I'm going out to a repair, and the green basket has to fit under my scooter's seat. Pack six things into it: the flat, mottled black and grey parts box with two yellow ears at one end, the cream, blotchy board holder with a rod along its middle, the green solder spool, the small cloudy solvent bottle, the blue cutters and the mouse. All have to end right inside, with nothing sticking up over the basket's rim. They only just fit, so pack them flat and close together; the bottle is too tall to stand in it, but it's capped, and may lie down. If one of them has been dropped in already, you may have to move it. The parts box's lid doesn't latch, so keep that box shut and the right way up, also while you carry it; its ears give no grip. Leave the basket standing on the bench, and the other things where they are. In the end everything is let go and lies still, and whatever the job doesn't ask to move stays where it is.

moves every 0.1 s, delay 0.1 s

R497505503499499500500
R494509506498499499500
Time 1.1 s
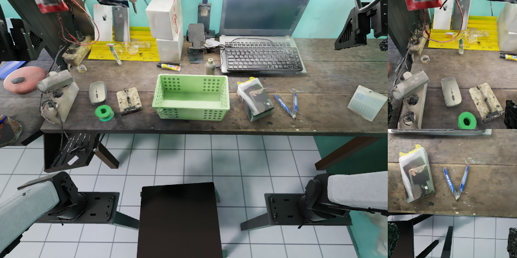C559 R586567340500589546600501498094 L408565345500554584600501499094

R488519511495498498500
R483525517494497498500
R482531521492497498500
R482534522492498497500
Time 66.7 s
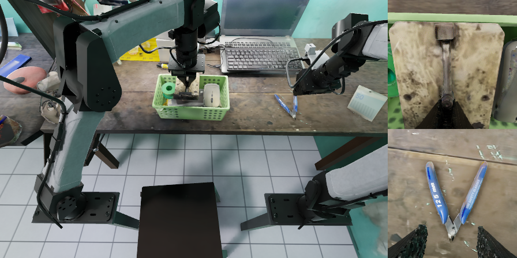C559 R587621357497595532600500509045 L494619363499600506600502496009

L506487491
L505486491
L505486492
L506486492
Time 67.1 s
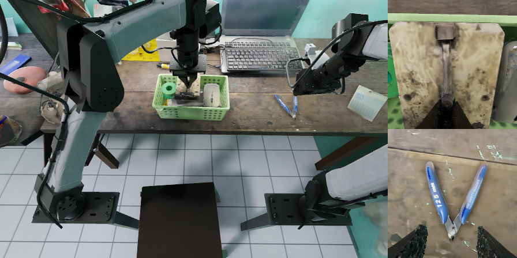C559 R587621357497595532600500509045 L495619363498600506600502495009

L505487493
L504488496502500498492
L501489499
L499489500502499498492
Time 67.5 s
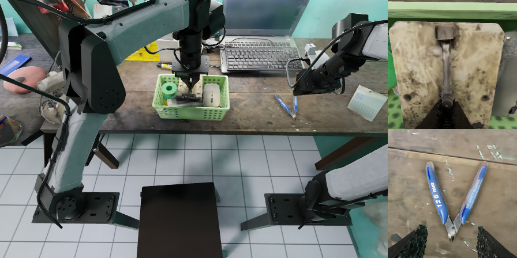C559 R587621357497595532600500509045 L497619361498600505600502495009

L499490501
L499490501
L499491501
L499494501
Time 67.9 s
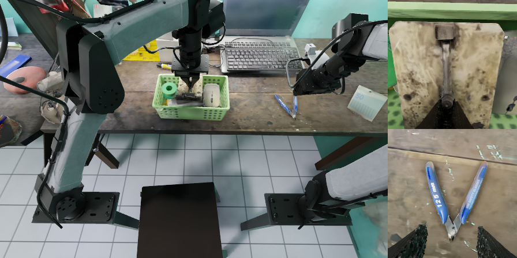C559 R587621357497595532600500509045 L497617361499600506600501496009

hold
L499503501
L499504500
L499504500
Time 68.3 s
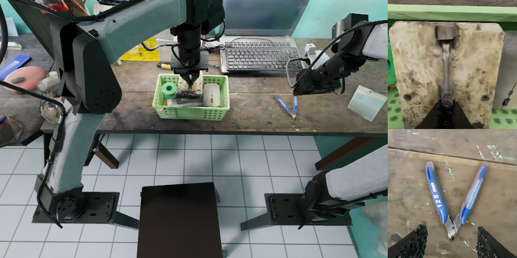C559 R587621357497595532600500509045 L496615361500600507600500496009

L500504500
L500504500
L500503500
L500503500
L500503500
L500503500
L501502501
L501501501
L502500502
L501500502
R500504502501500500537 L502504502
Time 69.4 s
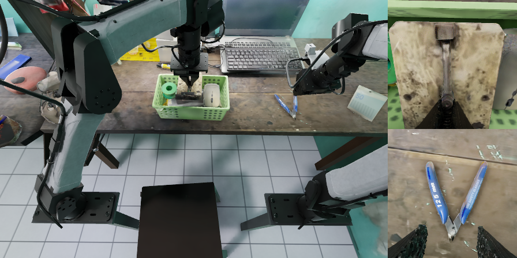C559 R587621357497595532600500509045 L496616360499600507600501496009

R501509504501500500537 L503508503501500499492
R501517506501500500520 L503514502
R501525508 L502517502
R501529509 L503516502
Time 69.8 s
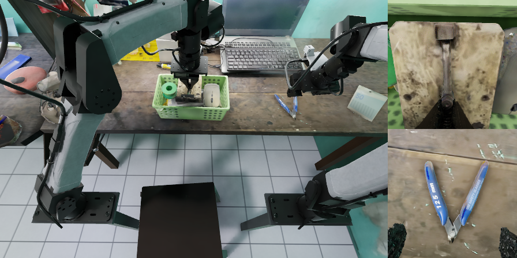C559 R587624357497595531600500509081 L496620360498600505600502495009

R501528511504499500500 L504512504503500497492
R500519511505499499500 L504503505504500496492
R500516511505499499500 L504500505504500496492
R500514511505499500500 L505498505504500496492
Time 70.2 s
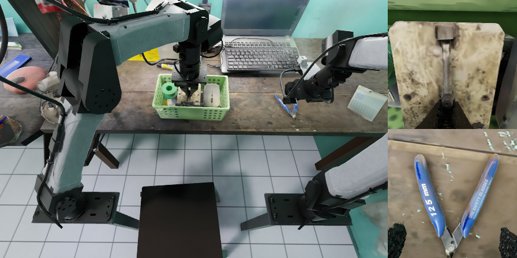C559 R587632357497596529600501509081 L495627359497600504600503495009

R499516510503499500500 L504499504504500497492
R498515507 L503499503503500497492
R498512507 L502499503503500498492
R498510506503499500500 L503498503503500498492
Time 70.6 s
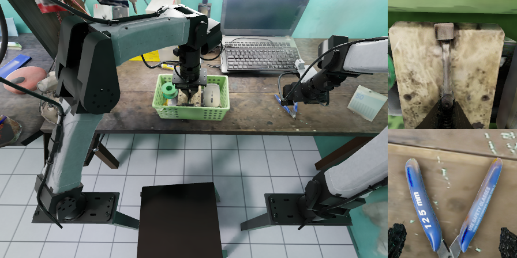C559 R588637358497595530600500509081 L496629360498600504600502495009

R498511506 L503498503503500498492
R498512505 L502499503503500498492
R497511505 L501501502
R497508504 L501501502
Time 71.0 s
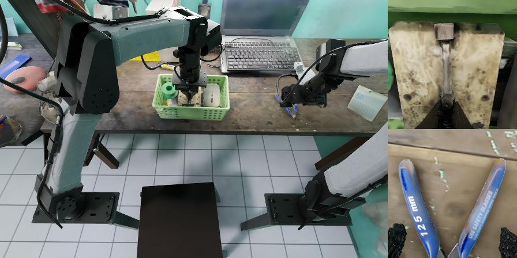C559 R588639359497595530600500509081 L496630360498600505600502495009

R498505504 L501501502
R498503504 L501500502
R498503504 L501500502
R497503503 L501500502
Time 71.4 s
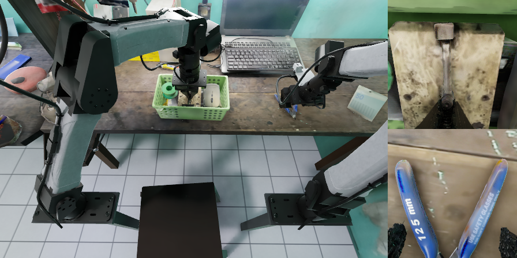C559 R588640359497595531600500509081 L496630360499600506600501495009

R498503503 L500500502
R498503502 L500500502
R498502502 L500500502
R498501501 L501500502
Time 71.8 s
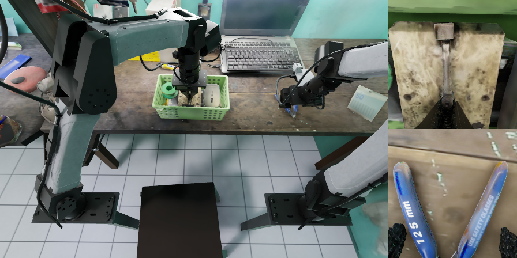C559 R588641359497595532600500509081 L496630360499600506600501495009

R498500501 L501500502
R498500500 L500499502
R498500500
R498500500
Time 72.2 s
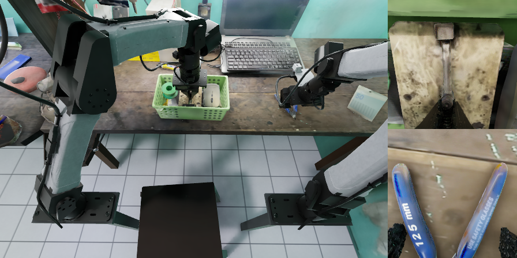C559 R588641360497595532600500509081 L496630360500600507600500495009

R498500500
R498500500
R498500500
R498500500
R498500500
R498500500500500501460 L499500500500500500514
R499500500499500500460 L500500500500500500513
R500500500499500500460 L500500500500500500511
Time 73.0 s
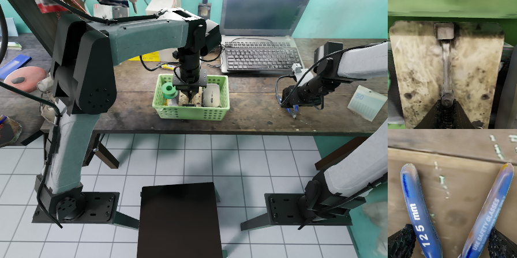C559 R587641360496594533600500510053 L496630360500600507600500495015

R501500499499501500460
R501500499499501500466
R501500499499501500466
R501499499499500500466
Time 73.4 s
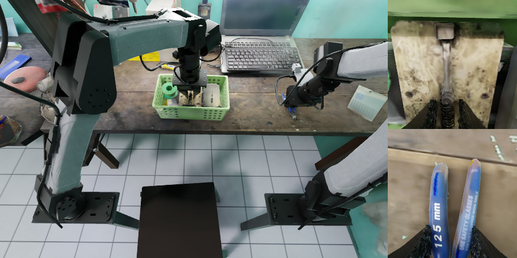C559 R587641360497594533600500510034 L496630360500600507600500495021

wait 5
R500493499 L499495499499500501500
R500487497499500500490 L498490497
R496474494497501500490 L497481497
R493461493496502500490 L494476495497500502500
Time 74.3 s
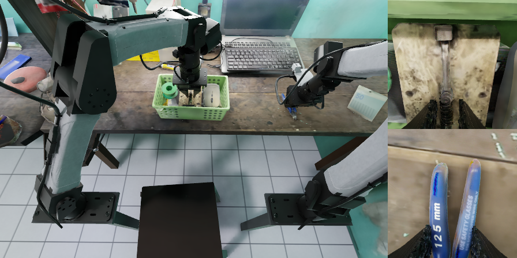C559 R587641359496595530600501510034 L497629361501600508600500495021

R488451497498502500490 L491473494497500502500
R485444499500503499490 L489474493497500503500
R484444499501504499490 L486478490496501503500
R479450497500505498490 L482478492496500503500
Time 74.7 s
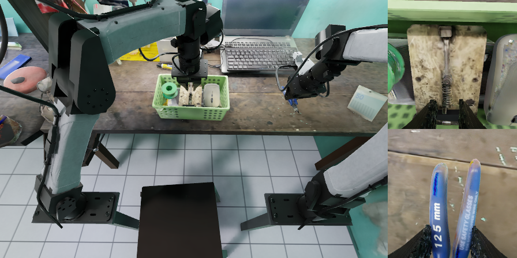C559 R583629360494596527599503510034 L497621361501600509600499495021

R475455496499506498490 L478477493497500502500
R471458497499507498490 L476475496
R480465497501507498490 L480481496
R479472496500507498490 L476488495498502501500
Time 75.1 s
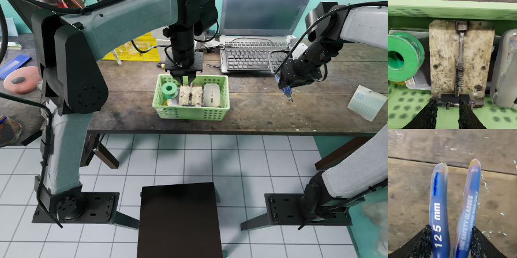C559 R572618362493596525599505509034 L492614360501600509600499497021

R475478494499508497490 L472494494498502501500
R466477496499507497490 L465498493498502501500
R474482498500506497490 L475499499
R476490498499507497490 L477502500
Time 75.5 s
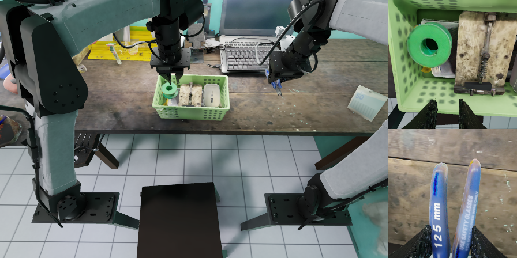C559 R561612361493597524600505507034 L483610358499600507600501498021

R475498498498508497490 L478505500499503499500
R467499499498508497490 L471507497498503500500
R473497500499506497490 L477504500
R474495501500507497490 L478503501500503499500
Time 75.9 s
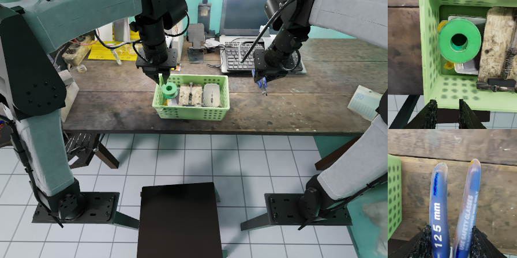C559 R550611361494598521600505504034 L474610357498600507600502498021

R474496502500508497490 L478505500500503498500
R466497502500507497490 L472507497499503499500
R474497501500506497490 L478506499499503499500
R475497501500507497490 L480505500500503498500
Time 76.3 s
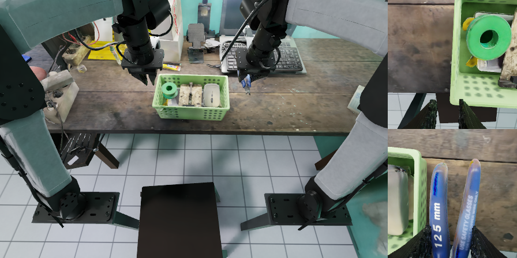C559 R538611361494598519600506502034 L465609356498600507600502498021

R475496501500508496490 L479506500500504498500
R466497502500507496490 L472507498499503499500
R474498500500506496490 L479505500499503498500
R475498499499506496490 L480505499499503498500
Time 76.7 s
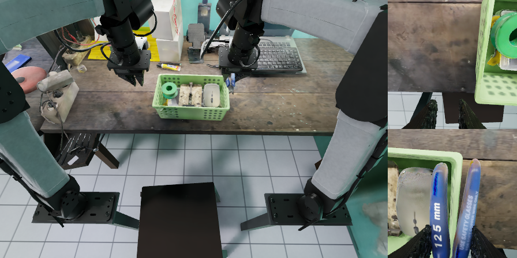C559 R525611361494598517600506499034 L456609355498600508600502499021

R476498500499507496490 L479507498499504498500
R468497502500507496490 L473508496498504498500
R475499499500505496490 L480506498499503498500
R476499497499506496490 L480506499499504498500
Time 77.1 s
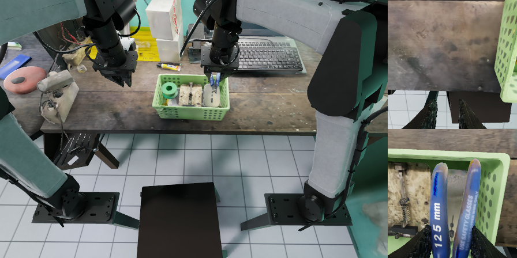C559 R514612362495599515600506496034 L447609354498600508600503499021

R479498499499506496490 L481506499499504498500
R477498501499506496490 L479507498498503498500
R485500498499505495490 L486507499498503497500
R491501496499504495490 L488507498499504497500
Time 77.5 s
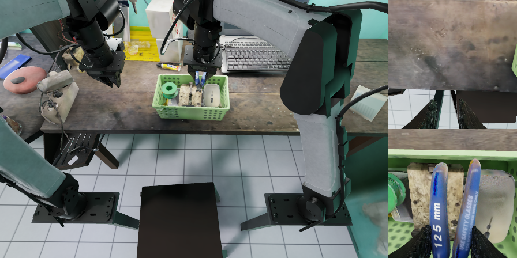C559 R503612363494599514600507494034 L440609353497600508600503499021

R496499496499504495490 L489507498499504497500
R495498499500504495490 L488507498498503497500
R495499499500503495490 L490506499499503497500
R499500497500503495490 L496507499498504497500
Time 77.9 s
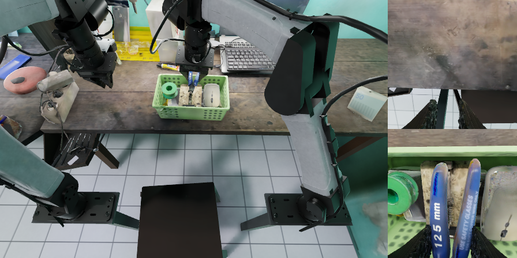C559 R498612362495599513599506491034 L434609353497600508600504498021

R503501497500502495490 L498507498498504496500
R504499498501502495490 L498506499498503496500
R501499500501502496490 L496506499498502496500
R500500500501502496490 L496506499498502496500
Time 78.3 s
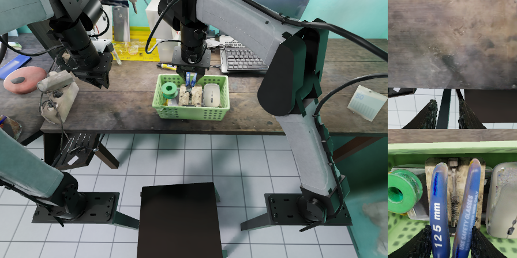C559 R497612362496599511599506490034 L432609353496600508600504497021

R499501499501502495490 L496507498498502496500
R502501499501502495490 L499507498498503496500
R504500499501501495490 L502507498498503496500
R507499499501501495490 L505506499499503496500
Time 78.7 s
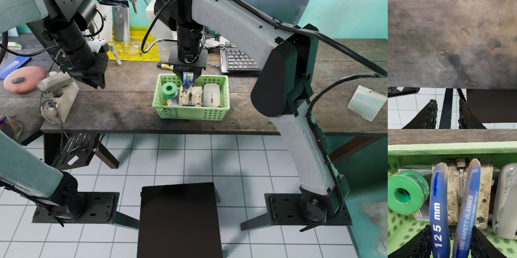C559 R494612362496599511599506490034 L429609352496600508600504497021

R507499500502501496490 L505507499499502496500
R507500500502501496490 L505507500499502496500
R506500501502501496490 L505507500498502496500
R506500500502501496490 L504506501498502496500
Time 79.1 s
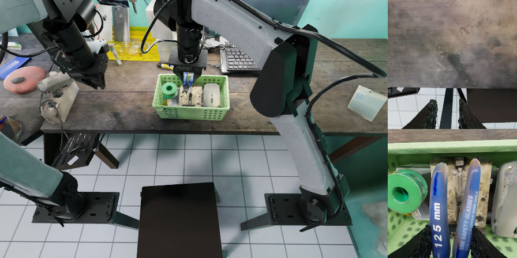C559 R495612362497599511599504490034 L429610352497600508600503496021

R504499500501501497490 L503505500498501497500
R503499499 L502505500
R502499499 L501505500
L500504500
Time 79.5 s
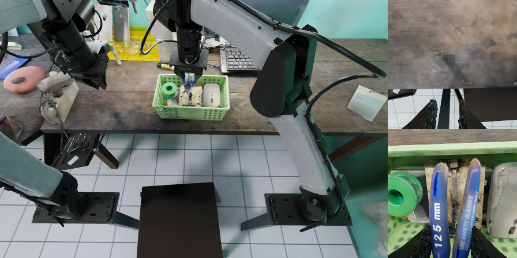C559 R496612362500599512599502489034 L430610352500600508600500495021

L500504500
L500504500
R499499501 L499503500
hold
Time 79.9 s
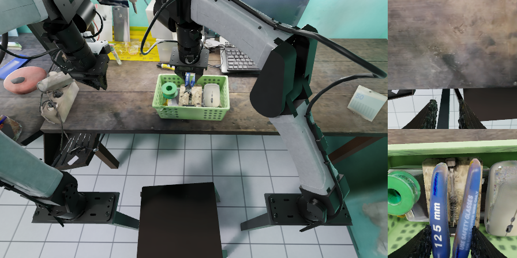C559 R496612362500599512599501489034 L431611352501600507600500495021

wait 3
R499507500
R499512501499500499490
R500518501498500498490
R498518503498501499490
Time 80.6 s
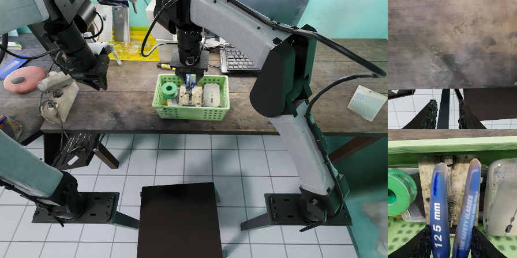C559 R497613361502599510599500489034 L430611352501600507600500495021

R498517503
R498520503
R497518503
R497517504
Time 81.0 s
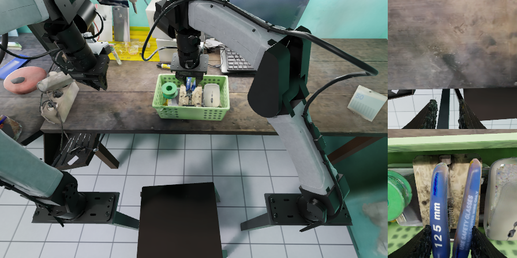C559 R497617361504600508599497488034 L430611352501600507600500495021

R496512505502500502490
R496511505503500503490
R496509505503500503490
R495505505503500504490
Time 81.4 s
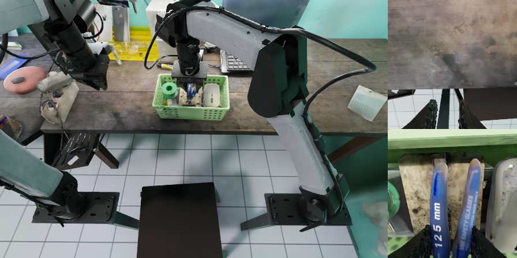C559 R498623360506600506599495488034 L430611352501600507600500495021

R495501505503500504490
R496500505503500504490
R496500504503500503490
R496500504503500503490
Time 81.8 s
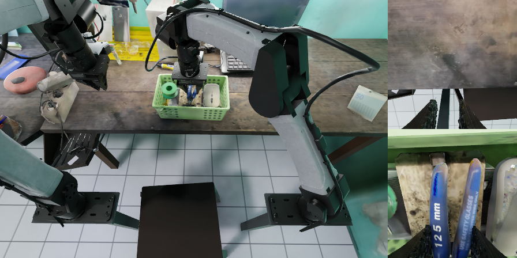C559 R498624360506600506599495488034 L430611352501600507600500495021

R496500505502500503490
R496500504502500503490
R496499504502500503490
R496499504502500503490
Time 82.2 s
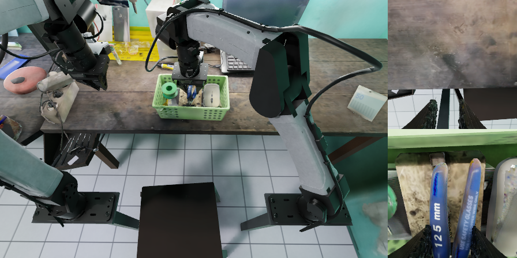C559 R498624360506600507599495488034 L430611352501600507600500495021

R496499504502500503490
R496499504502500503490
R496499504
R496499504
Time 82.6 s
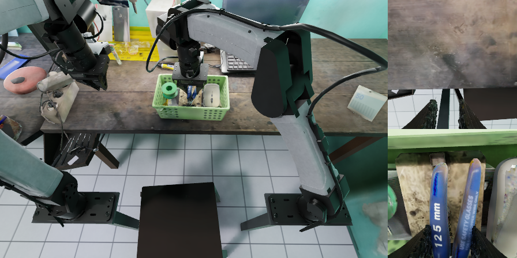C559 R498624360505600507599496488034 L430611352501600507600500495021

R496499504
R497499504
R497499502
R498499501
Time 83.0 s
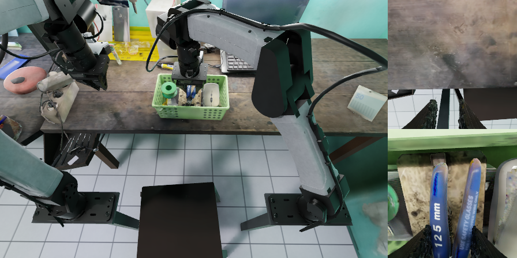C559 R497624361504600509599497488034 L430611352501600507600500495021

hold
R502499498
R502499498
R506499493496500497490
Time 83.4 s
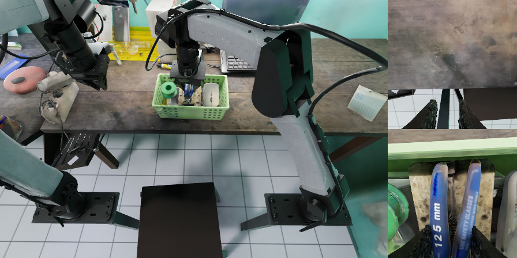C559 R495624363501599512599501488034 L430611352501600507600500495021

R507499492496500497490
R505499493497500497490
R505499493497500497533
R505499494497500497533
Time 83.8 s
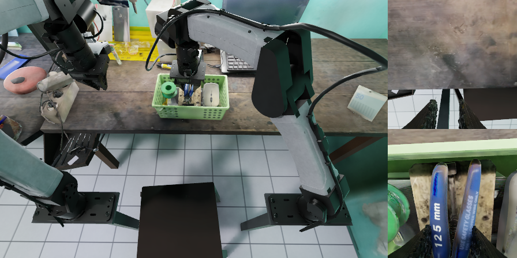C559 R495624363501599512599500488036 L430611352501600507600500495021

R505499496498500498528
R503501498
R502503498
R501503499
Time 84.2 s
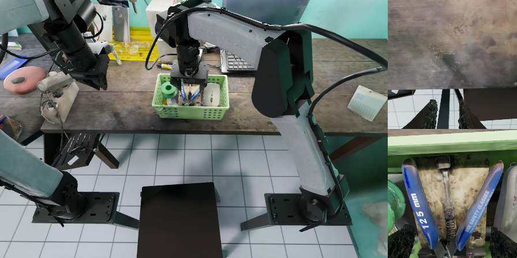C559 R496623362502599510599499488065 L430611352501600507600500495021

R501503499
R502496498498500499500
R504489496498500498500
R510481497
R517480498500500500500
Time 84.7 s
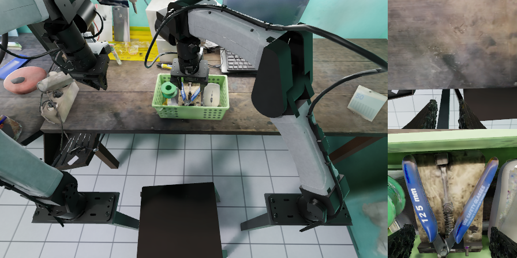C559 R497620361503599510599498488065 L430611352501600507600500495021

R531484496
R541481496502500501500
R538475500505499504500
R533473504508498506500
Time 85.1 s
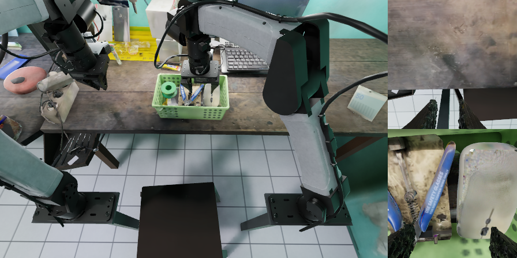C559 R508619357508600503599492487065 L430611352501600507600500495021

R531478505508497506500
R534485501506497505500
R526489503505498504500
R526489504506498505500
